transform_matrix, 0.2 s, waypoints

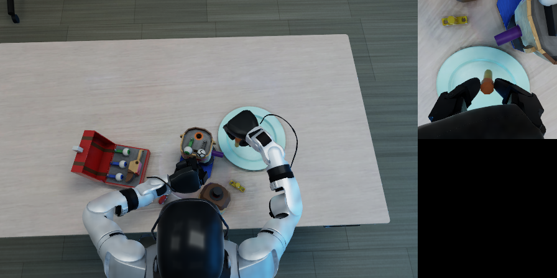R 365 -134 126, -5 -3 -100, 61 79 -6, 18, tips -9 70 129, -9 94 128, -47 40 57. L 292 9 77, 77 -16 -62, -21 -98 0, 23, tips 3 68 122, 2 99 128, 45 46 56. Camera 28 -32 1064, 34 -1 -94, -1 -100 1
right matrix: -0.790 0.612 -0.049 0.365 0.613 0.789 -0.032 -0.134 0.019 -0.055 -0.998 0.126; gripper: 0.018; thumb: -0.009 0.070 0.129; index: -0.009 0.094 0.128; middle: -0.047 0.040 0.057
left matrix: 0.603 -0.212 0.769 0.292 -0.133 -0.977 -0.164 0.009 0.787 -0.003 -0.617 0.077; gripper: 0.023; thumb: 0.003 0.068 0.122; index: 0.002 0.099 0.128; middle: 0.045 0.046 0.056

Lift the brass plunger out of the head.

right matrix: -0.747 0.665 -0.023 0.369 0.665 0.746 -0.020 -0.134 0.004 -0.031 -1.000 0.107; gripper: 0.000
left matrix: 0.603 -0.213 0.769 0.292 -0.134 -0.977 -0.165 0.009 0.786 -0.003 -0.618 0.077; gripper: 0.000; thumb: 0.003 0.068 0.123; index: 0.002 0.100 0.128
